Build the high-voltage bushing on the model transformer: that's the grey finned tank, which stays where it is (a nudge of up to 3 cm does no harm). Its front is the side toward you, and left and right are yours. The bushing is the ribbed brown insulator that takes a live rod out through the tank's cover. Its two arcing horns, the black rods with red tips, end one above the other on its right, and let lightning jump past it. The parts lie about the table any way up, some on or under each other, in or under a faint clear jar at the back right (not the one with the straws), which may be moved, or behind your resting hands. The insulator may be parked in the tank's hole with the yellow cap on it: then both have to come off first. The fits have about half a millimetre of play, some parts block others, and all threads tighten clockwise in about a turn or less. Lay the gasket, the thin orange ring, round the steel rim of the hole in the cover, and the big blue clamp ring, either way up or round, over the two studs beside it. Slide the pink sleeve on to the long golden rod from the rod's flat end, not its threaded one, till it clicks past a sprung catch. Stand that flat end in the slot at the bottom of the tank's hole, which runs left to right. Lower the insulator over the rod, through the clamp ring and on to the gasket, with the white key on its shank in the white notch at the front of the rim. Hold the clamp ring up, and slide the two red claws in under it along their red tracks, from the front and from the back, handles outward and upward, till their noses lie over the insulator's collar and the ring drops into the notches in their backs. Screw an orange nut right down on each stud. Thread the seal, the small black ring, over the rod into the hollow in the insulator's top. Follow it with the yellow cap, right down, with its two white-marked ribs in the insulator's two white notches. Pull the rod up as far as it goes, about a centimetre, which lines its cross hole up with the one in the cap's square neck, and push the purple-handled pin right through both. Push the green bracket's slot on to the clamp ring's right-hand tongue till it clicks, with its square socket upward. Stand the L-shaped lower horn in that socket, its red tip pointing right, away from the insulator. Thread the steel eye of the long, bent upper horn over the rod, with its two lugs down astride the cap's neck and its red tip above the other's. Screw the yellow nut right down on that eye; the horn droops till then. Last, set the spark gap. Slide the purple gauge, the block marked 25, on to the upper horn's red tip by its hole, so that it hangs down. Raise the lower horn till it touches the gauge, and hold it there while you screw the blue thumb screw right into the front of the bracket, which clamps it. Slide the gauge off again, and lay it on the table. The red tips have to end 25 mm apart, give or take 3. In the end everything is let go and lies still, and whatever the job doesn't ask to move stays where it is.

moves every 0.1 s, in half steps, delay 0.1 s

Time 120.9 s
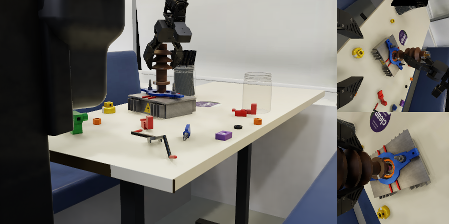C512 R496538605483586548406499467076e548457513 L428526596578562506508500400084e327452534

R499514498
R499516498
R499516498
R499516498
R498516497
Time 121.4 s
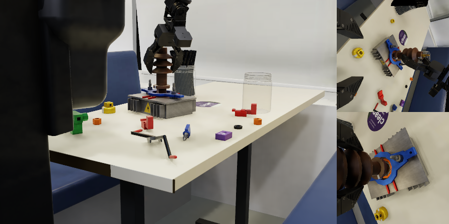C512 R496541605483586548406499467076e548459513 L428526596578562506508500400084e327452534

R499516498
R500514500
R499514498
R499514498
R499516498
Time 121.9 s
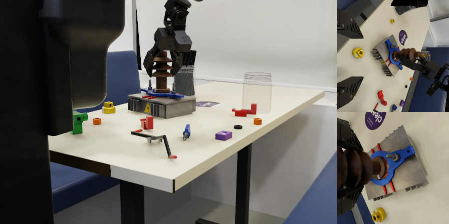C512 R496544605483586548406499467076e549461513 L428526596578562506508500400084e327452534

R499516498
R499516498
R500514500
R500510500
R499506498e502514499
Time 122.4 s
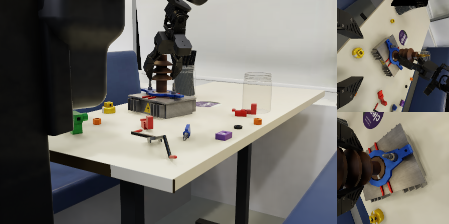C512 R496547605482586548406499467076e549462513 L428526596578562506508500400084e327452534

R500506500e502512499
R499506498
R499506498
R499506498
R499506498
R499506498
R499506498500500500514 L517508508501508502500
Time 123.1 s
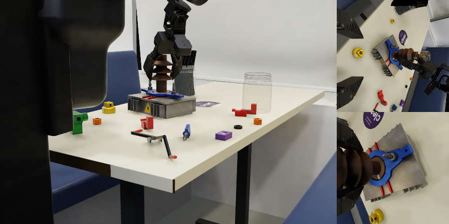C512 R495547605483586548406499467076e549463513 L428526596578562506508500400084e327454536

R499506498500500500510 L533516517501518504500
R503492491499500498508 L562528531502532511494
R507478481 L582538546506540513494
R510454472 L595538552508544512491
R512440463 L591540552506544513493
